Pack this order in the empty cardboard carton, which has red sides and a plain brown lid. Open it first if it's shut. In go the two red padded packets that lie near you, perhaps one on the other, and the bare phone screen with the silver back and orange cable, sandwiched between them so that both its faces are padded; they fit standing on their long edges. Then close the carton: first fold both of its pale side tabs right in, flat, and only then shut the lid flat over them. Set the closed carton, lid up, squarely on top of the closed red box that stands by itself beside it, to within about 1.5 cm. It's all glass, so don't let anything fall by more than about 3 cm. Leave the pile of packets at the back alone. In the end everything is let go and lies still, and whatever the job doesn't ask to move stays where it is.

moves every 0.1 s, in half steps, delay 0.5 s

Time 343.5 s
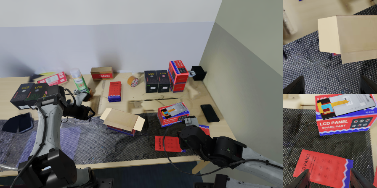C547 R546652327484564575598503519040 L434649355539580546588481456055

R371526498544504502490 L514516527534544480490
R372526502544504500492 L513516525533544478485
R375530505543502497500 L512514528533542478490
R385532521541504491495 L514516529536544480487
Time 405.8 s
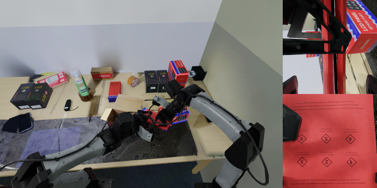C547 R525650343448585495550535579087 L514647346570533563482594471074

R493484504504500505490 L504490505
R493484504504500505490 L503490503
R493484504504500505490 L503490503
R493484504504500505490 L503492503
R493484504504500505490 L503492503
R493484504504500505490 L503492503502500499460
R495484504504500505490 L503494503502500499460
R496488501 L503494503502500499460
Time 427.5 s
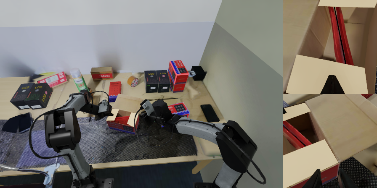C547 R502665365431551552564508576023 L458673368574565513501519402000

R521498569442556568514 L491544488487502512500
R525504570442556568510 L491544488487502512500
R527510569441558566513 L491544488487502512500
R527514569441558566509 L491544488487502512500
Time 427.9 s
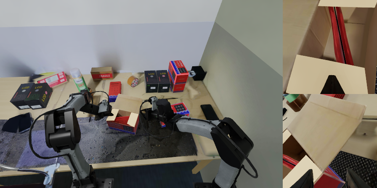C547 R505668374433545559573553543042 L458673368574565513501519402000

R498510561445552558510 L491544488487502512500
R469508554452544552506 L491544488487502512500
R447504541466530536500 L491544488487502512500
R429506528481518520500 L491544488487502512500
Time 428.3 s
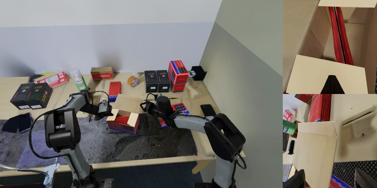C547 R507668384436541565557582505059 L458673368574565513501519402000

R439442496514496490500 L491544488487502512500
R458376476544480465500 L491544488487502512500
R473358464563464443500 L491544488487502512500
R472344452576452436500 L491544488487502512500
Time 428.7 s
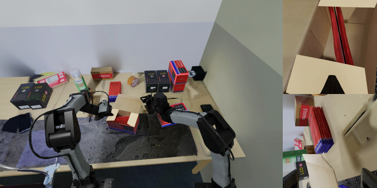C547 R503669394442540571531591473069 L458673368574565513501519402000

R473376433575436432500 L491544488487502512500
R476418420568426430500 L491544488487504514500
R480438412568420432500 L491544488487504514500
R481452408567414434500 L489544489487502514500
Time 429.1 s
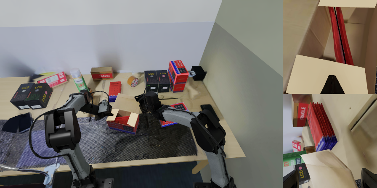C547 R495666393444544570545587481069 L458673368574565513501518402000

R488472402567412436500 L487544489487502514500
R490484397568408438500 L489544489487502514500
R493498392570410439500 L496524495494502508500
R493504390575414442500 L504506501498502501500
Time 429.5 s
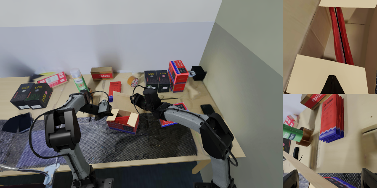C547 R491653384438543565571567524069 L458673368575565514502518402000

R494512396568428446500 L496492507501504502500
R496518404561444450500 L488478516503504503500
R498518416539462462500 L465470524503502503500
R500522425520478474500 L444462532505500503500
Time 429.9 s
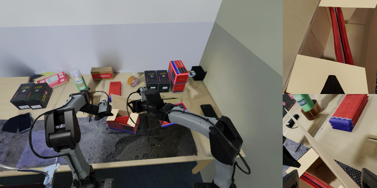C547 R490651372428546552568529567069 L458673368575565514502518402000

R503562435501490475500 L420476534505492503500
R501604435490496470500 L408490534504488501500
R504608447488498472500 L408498527501486502500
R506604463490498478500 L414500526501488502500
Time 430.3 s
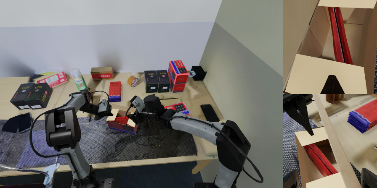C547 R487654357425551543546492589069 L456671368575566511501515401000

R515594477489500482500 L438496523502492501500
R514580484492502486500 L457494518505496503500
R512562484493500489500 L482490511504498499500
R512552484494500491500 L500488506503498495500
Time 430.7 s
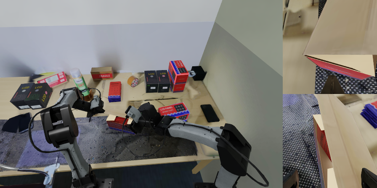C547 R484661349428557540541487590069 L444670371574566515509513401000

R508494492498500499500 L509480504506502498500
R503446495502498506500 L516474500507504504500
R533452508503506503486 L523478502509504502500
R565462519504514501486 L525480501510502497500
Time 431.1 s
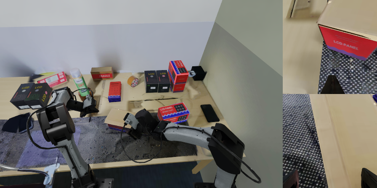C547 R484672346433563539540487591069 L434671374573566519515511402000

R589470531510520499471 L531488500510502497500
R606492539514524496477 L535492499510502497500
R607502543515526496467 L541496497507502496500
R607506541515526494477 L543498497507502496500
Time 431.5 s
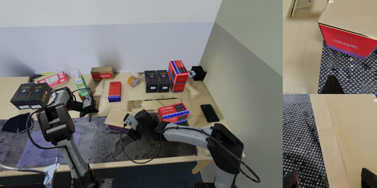C547 R484671346434564539540487591063 L434671373573566519515511402000

R588540534510522491478 L541496497505502496500
R568578529506518490488 L540492495
R530590510499510490500 L535486499
R504594499493504489500 L531482500505500496500
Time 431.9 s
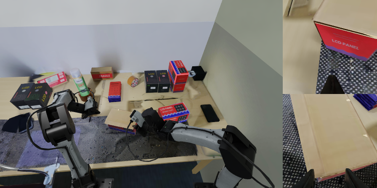C547 R496667351438560550550482584023 L436676373572566519515512402000

R491560498494502493500 L525480501505500496500
R485524500498500499500 L521478502
R488504501 L516478504505500495500
R491494505 L512478505503500495500
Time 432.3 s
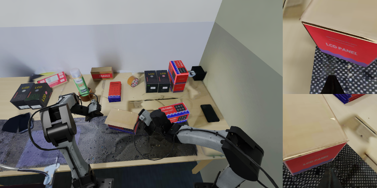C547 R504673357443556560559477577000 L441680372573566519515512402000

R495494504 L512478505505500496500
R496498501 L512478505505500496500
L512478505505500496500
L512478505505502496500
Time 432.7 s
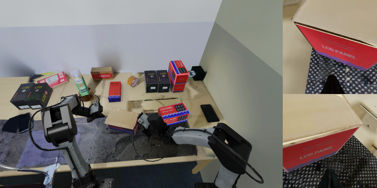C547 R503680357446559559559476577000 L442682371573566518516510402000

L512478505505502496500
L512478505507502496500
L510478506508502498500
L512476505507502496500
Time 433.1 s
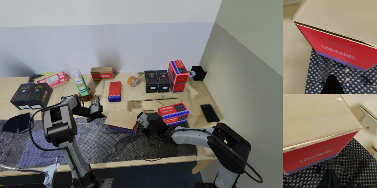C547 R502680357446559560559476577000 L442682371573566519516509402000

L512478505505502496500
L512478505505502496500
L512478505508502498500
L510478506508502498500
L512478505505502496500
L512478505505502496500
L512476505508502498500
L510476506508502498500
L512476505505502496500
L512478505505502496500
L510476508508502498500
L510478506508502498500
L510478506508502498500
L512476505505502496500
L512476505505502496500
L510478506508502498500
L510476508508502498500
L512478505506502498500
L512476505505502496500
L510476506508502498500
L510478506508502498500
L512478505508502498500
L512476505505502496500
L512476505505502496500
L510476506508502498500
L510476508508502498500
L510476506508502498500
L510476506508502498500
L512476505508502498500
L512476505505502496500
L512476505505502496500
L510476506508502498500
L510476508508502498500
L510476506508502498500
L510476506508502498500
L512476505506502498500
L512476505505502496500
L510476506508502498500
L510476508508502498500
L510476506508502498500
L512476505506502498500
L512476505506502498500
L510476506508502498500
L510476506508502498500
L512476505505502496500
L512476505506502498500
L510476506508502498500
L510476508508502498500
L510476506508502498500
L512476505508502498500
L512476505506502498500
L512476505506502498500
L510476506508502498500
L510476506508502498500
L512476505508502498500
L512476505508502498500
L512476505506502498500
L512476505508502498500
L512476505508502498500
L512476505506502498500
L512476505505502496500
L512476505508502498500
L510476508508502498500
L512476505506502498500
L512476505508502498500
L510476506508502498500
L512476505505502496500
L512476505508502498500
L510476506508502498500
L512476505506502498500
L512476505508502498500
R498500501 L521470502509504495500
R492502502 L532466502511504493500
R485504504 L541470499511504495500
R476508504 L548472499511504495500
R472508504 L549476497509502495500
R472508504 L546478496507502494500
R478506504 L540478495505500495500
R487504506 L533474499505500495500
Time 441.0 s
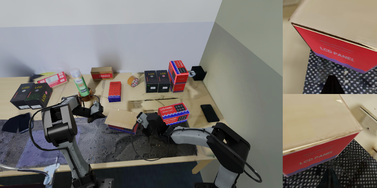C547 R502680358445559560559476577000 L443682371574565519516510402000

R490484492504498505500 L526476505504502491500
R486464479505492509500 L527480507500504485500
R472456472504488514500 L540474503501508481500
R460446467505482517500 L552470502502510477500
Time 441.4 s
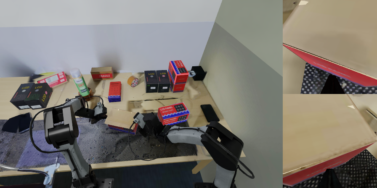C547 R497681358444559558558477578000 L449683370574565519515512402000

R462448467505484517500 L552470502502510477500
R462448467504484515500 L550470501502510477500
R462448467502484516500 L550470501502510477500
R462448469504484515500 L550470501502510477500
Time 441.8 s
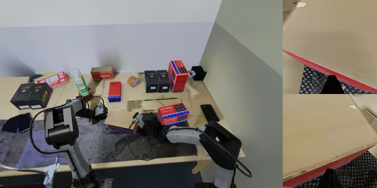C547 R496682358445559559558477578000 L449684370574564520517511402000

R462448469505484517500 L550470501502510479500
R462448469505484517500 L550470501502510479500
R464448468504484515500 L550470501502510479500
R464448468502484516500 L550470501502510479500
R456418475508484521500 L552442502510510476500
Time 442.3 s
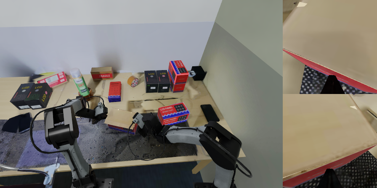C547 R496682358445559559558477578000 L449684370574564520517511402000

R447388481511484526500 L554412506516510477500
R451370480511484524500 L553394504516508475500
R453356480511484524500 L554376506516508475500
R469342486511480524500 L573360503516510475500
R485336492511476524500 L591352500516510475500
R503334495512474522500 L604348494513510478500
R512334497512472522500 L609346489511508478500
R514338492514468521500 L614348483508506477500
R518344489514464521500 L617350480508504477500
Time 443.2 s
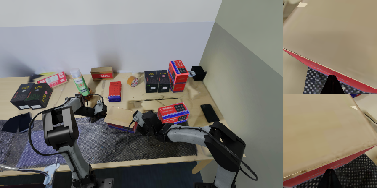C547 R496674358444559559558477578000 L449676370574564521517512402000

R528358490514460519500 L631372470501504475500
R539372489514456519500 L643394463495502474500
R552414484511452516500 L654416458491500475500
R556452476506446513500 L661436452487498477500
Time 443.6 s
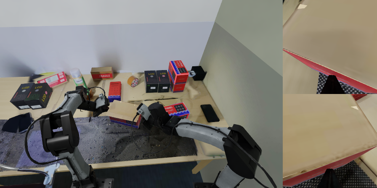C547 R505660360443559557556478580000 L457661371574563524518516403000

R551466482506442513500 L662450449485496477500
R542474488506440515500 L660454450485496477500
R538468486507438519500 L660470456482494480500
R535464484510436520500 L658484463481492484500
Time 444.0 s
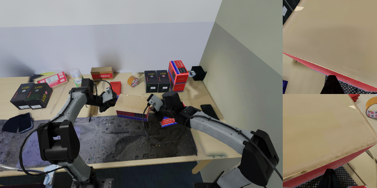C547 R520648366439558554552478582000 L471650372572562530523519405000

R535458484510436522500 L662466470487492483500
R533452485513436525500 L663448480495490481500
R530448490516438529500 L662446485497488482500
R529446494519440530500 L661438491501486481500
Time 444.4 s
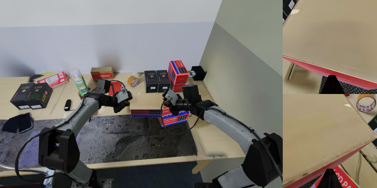C547 R540649372436560548545478587000 L491650371570563535532516407000

R524450496521442532500 L654442493503486482500
R516456500523446531500 L645448493505486482500
R497466497523452531500 L623454495507490481500
R481474493523458531500 L605456496509492481500
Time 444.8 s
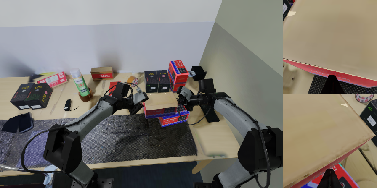C547 R559650378432562539535481592000 L511652369566565538542511410000

R463476485517464531500 L584448496509498481500
R457474481512470528500 L574438496511502478500
R451468478507476527500 L567426496513506478500
R448466475505478528500 L563424495513508478500
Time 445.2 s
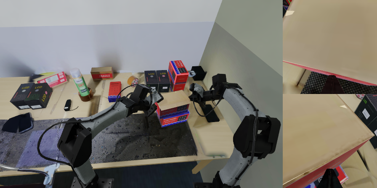C547 R574651383427560532524480595000 L528655369560567544551510415000

R445468474503480526500 L561424494513510478500
R445470474501482527500 L560424492513512478500
R445470474499482527500 L560424492513512480500
R445470474499482527500 L560424492513512480500
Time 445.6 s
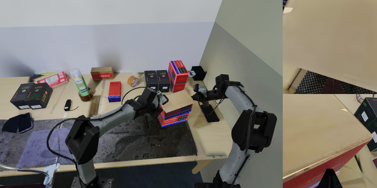C547 R577652384424557529517474595000 L531659369557568546556509418000

R445470474499482527500 L562424491515512479500
R445472474499484527500 L562422491515514477500
R448484469495484526500 L562424491513514480500
R448498462489484528500 L562426491511514480500
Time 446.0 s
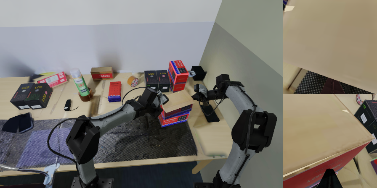C547 R577652384423557530516473595000 L531659370557568547557509418000

R452502461489484528500 L566424492511514480500
R456506462491484527500 L569424494511514480500
R458508466493484527500 L571426495513514480500
R458506468495484526500 L571428493513514480500
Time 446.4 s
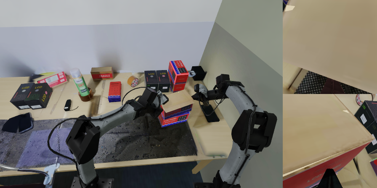C547 R577652384423557530516472595000 L531659370556568547557509419000

R454506469495484526500 L572430491513514480500
R452504470495484526500 L572428491513514478500
R450506470495484526500 L564454485507514481500
R448506471494486524500 L558480476503516487500
